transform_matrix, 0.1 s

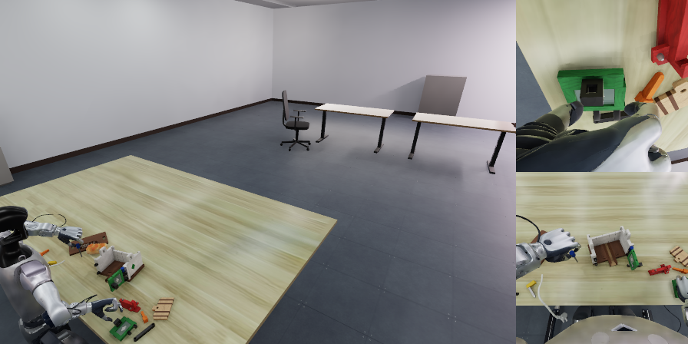R 161 -302 67, 16 -48 -86, 98 -1 19, 39, tips -2 70 136, 0 123 134, -12 81 87, -26 81 86, -39 85 77. L 247 129 189, 10 -8 -99, 73 -67 13, 15, tips 4 82 131, 2 112 132, 12 82 88, 27 82 88, 40 85 79. Camera -206 -1270 1109, 76 50 -41, 55 -84 0
right matrix: 0.101 0.982 0.159 0.161 0.876 -0.012 -0.483 -0.302 -0.472 0.188 -0.861 0.067; gripper: 0.039; thumb: -0.002 0.070 0.136; index: 0.000 0.123 0.134; middle: -0.012 0.081 0.087; ring: -0.026 0.081 0.086; little: -0.039 0.085 0.077
left matrix: 0.672 0.734 0.096 0.247 0.740 -0.667 -0.081 0.129 0.005 0.126 -0.992 0.189; gripper: 0.015; thumb: 0.004 0.082 0.131; index: 0.002 0.112 0.132; middle: 0.012 0.082 0.088; ring: 0.027 0.082 0.088; little: 0.040 0.085 0.079

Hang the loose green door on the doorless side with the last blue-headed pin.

right matrix: 0.099 0.983 0.153 0.153 0.869 -0.010 -0.494 -0.301 -0.484 0.182 -0.856 0.067; gripper: 0.043; thumb: -0.003 0.071 0.136; index: -0.001 0.122 0.134; middle: -0.011 0.081 0.086
left gripper: 0.000; thumb: 0.004 0.082 0.132; little: 0.040 0.086 0.079
